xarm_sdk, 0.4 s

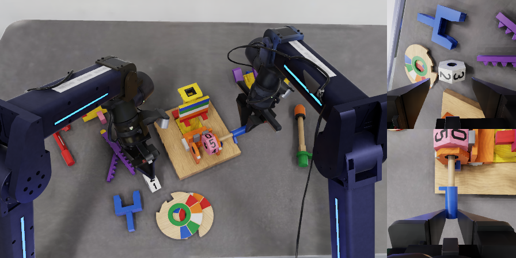R 392 -149 66, -23 17 -96, 89 43 -13, 18. L 277 97 63, -43 -25 -87, 74 46 -49, 61. Camera 8 -2 700, 51 -2 -86, 0 -100 2
right.set_servo_cartesian([391.7, -149.4, 66.0, -172.3, -14.7, 114.0])
right.set_gripper_position(171)
left.set_servo_cartesian([276.7, 96.7, 62.7, -150.5, -0.7, 121.6])
left.set_gripper_position(599)

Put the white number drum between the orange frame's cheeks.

right.set_servo_cartesian([391.7, -149.5, 65.9, -172.3, -14.7, 114.0])
right.set_gripper_position(0)
left.set_servo_cartesian([265.6, 89.5, 38.0, -150.6, -0.7, 121.6])
left.set_gripper_position(602)
